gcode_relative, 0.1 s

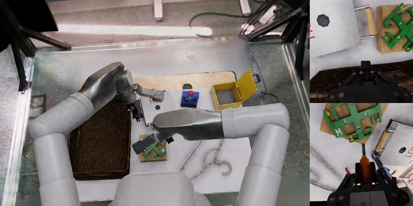R 364 -50 140, 24 -1 -97, 86 47 21, 18. L 461 48 116, -19 -23 -96, -98 5 18, 0. Camera 14 -5 1238, 41 -1 -91, -7 -100 -2

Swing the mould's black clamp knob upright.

T1 G91 G1 X-2.8 Y7.5 Z1.1 A-2.3 B1.4 C2.3 S0.0
T2 G91 G1 X0.3 Y0.5 Z0.2 A0.2 B-0.1 C-0.1 S0.0
